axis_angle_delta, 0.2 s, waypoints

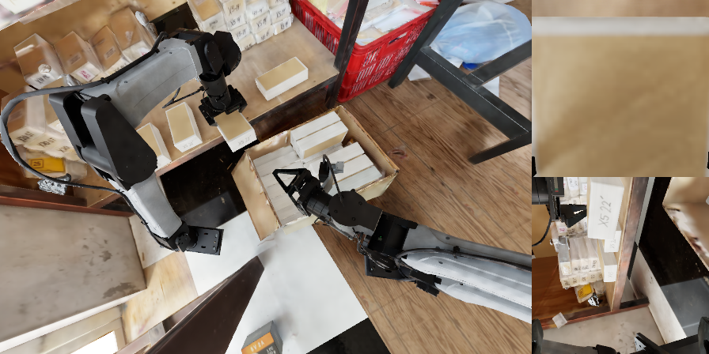R 173 16 139, 51 81 -30, -16 -25 -95, 98. L 400 226 100, 8 17 -98, 62 -78 -8, 84. Camera 54 -10 567, 29 17 -94, 10 -98 -15

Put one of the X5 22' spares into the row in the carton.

right position: 0.0 0.0 0.0; rotation: -0.78 0.33 0.54 0.4; gripper: 9.8
left position: -2.9 -1.5 3.8; rotation: -0.43 -0.65 0.62 7.5; gripper: 5.8
